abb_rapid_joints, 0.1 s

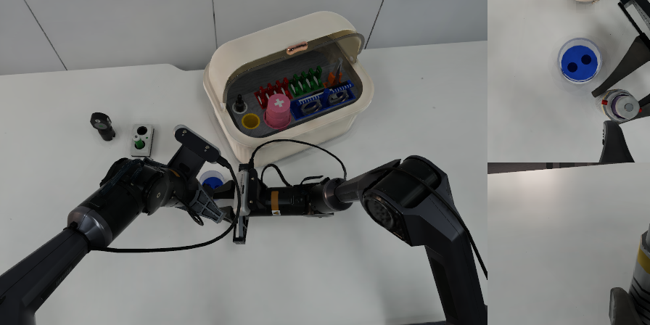R joints 33 134 -60 -52 -60 14, 317 83 81, 17 95 -27, 98 -18 -1, 29. L joints -34 90 -59 -4 38 12, 303 95 190, 32 -27 -91, -68 -74 -2, 36. Camera 9 43 896, 43 -5 -90, -11 -99 0
T_ROB_R: MoveAbsJ [32.7,134.2,-59.7,-52.4,-60.3,14.0], vmax, fine, tool0;
T_ROB_R: g_MoveTo 28.9;
T_ROB_L: MoveAbsJ [-33.9,90.1,-59.4,-4.0,38.3,12.2], vmax, fine, tool0;
T_ROB_L: g_MoveTo 35.7;

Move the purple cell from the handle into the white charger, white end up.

T_ROB_R: g_MoveTo 18.7;
T_ROB_L: MoveAbsJ [-33.8,92.9,-58.9,-4.1,35.0,11.8], vmax, fine, tool0;
T_ROB_L: g_MoveTo 35.3;
